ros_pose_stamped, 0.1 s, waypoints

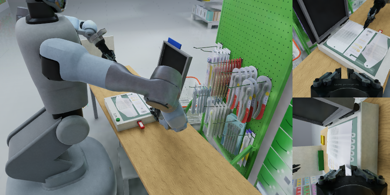R 431 -38 508, 3 91 -41, -2 -41 -91, 14. L 364 309 640, 36 -57 -74, -85 -53 0, 15. Camera -36 -909 1229, 38 75 -54, 89 -45 0
right_pose: {position: {x: 0.4311, y: -0.0384, z: 0.5079}, orientation: {x: -0.840, y: 0.016, z: -0.009, w: 0.542}}
right_gripper: {position: 0.0136}
left_pose: {position: {x: 0.3640, y: 0.3089, z: 0.6404}, orientation: {x: 0.818, y: -0.450, z: 0.313, w: 0.174}}
left_gripper: {position: 0.0153}

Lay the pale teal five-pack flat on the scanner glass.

right_pose: {position: {x: 0.4309, y: -0.0408, z: 0.5058}, orientation: {x: -0.843, y: 0.014, z: -0.010, w: 0.537}}
right_gripper: {position: 0.0162}
left_pose: {position: {x: 0.3637, y: 0.3099, z: 0.6404}, orientation: {x: 0.817, y: -0.452, z: 0.312, w: 0.175}}
left_gripper: {position: 0.0162}
